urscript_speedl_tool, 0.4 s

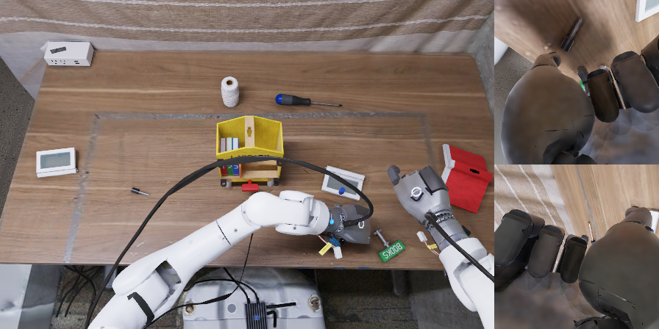R 370 826 331, 31 83 47, 26 41 -88, 68, tips -42 -127 236, -42 -204 237, -14 -149 134, 6 -152 126, 27 -156 120. L 254 976 243, -2 99 12, 96 -1 27, 32, tips -42 146 232, -42 185 232, -9 137 133, 10 139 129, 36 142 125. Camera 1037, 0 90 43, 100 0 0

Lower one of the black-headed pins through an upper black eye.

speedl(in_tool([0.000, 0.000, 0.000, 0.00, 0.00, 0.00]), a=5) # right
rq_move(66) # right
set_thumb([0.000, 0.000, 0.000]) # right
set_index([0.000, 0.000, 0.000]) # right
set_middle([0.000, 0.000, 0.000]) # right
set_ring([0.000, 0.000, 0.000]) # right
set_little([0.000, 0.000, 0.000]) # right
speedl(in_tool([-0.001, 0.003, 0.015, 0.01, 0.00, 0.03]), a=5) # left
rq_move(162) # left
set_thumb([0.000, 0.000, 0.000]) # left
set_index([0.000, 0.000, 0.000]) # left
set_middle([0.000, 0.000, 0.000]) # left
set_ring([0.000, 0.000, 0.000]) # left
set_little([0.000, 0.000, 0.000]) # left
